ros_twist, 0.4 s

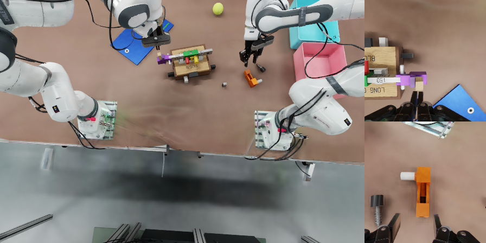R 332 -355 85, -45 -22 -87, -47 88 2, 50. L 304 161 237, 0 0 -100, -25 97 1, 2. Camera -246 9 1035, 22 1 -98, 6 -100 0

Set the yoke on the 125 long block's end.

right_twist: {linear: {x: -0.001, y: 0.001, z: -0.012}, angular: {x: 0.00, y: 0.00, z: 0.00}}
right_gripper: {position: 0.049}
left_twist: {linear: {x: 0.000, y: 0.000, z: 0.000}, angular: {x: 0.00, y: 0.00, z: 0.00}}
left_gripper: {position: 0.002}
